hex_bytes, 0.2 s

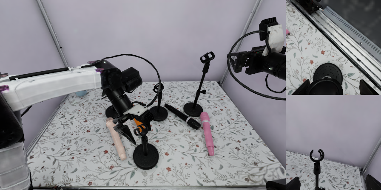R 352 184 443, -16 11 98, 97 -15 18, 92. L -13 380 251, 51 70 -50, -69 0 -72, 70. Camera 579, -1 64 77, 100 1 0

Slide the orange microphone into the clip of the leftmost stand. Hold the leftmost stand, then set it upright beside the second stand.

7B671085B80D7467E300080382473C7D77FB7F13EE
